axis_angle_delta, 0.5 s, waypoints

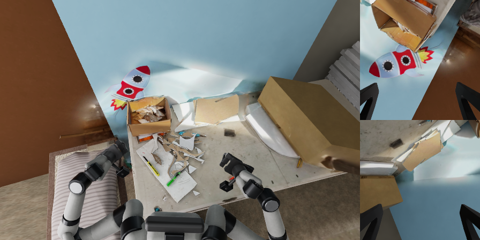R 279 -255 434, 77 0 -63, 32 86 39, 89. L 328 282 413, 73 -3 -68, -42 77 -49, 89. Camera -83 1 1274, 56 -1 -83, 1 -100 3

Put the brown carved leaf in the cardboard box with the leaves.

left position: 10.2 1.3 -6.9; rotation: -0.67 0.69 0.28 13.7; gripper: 8.9
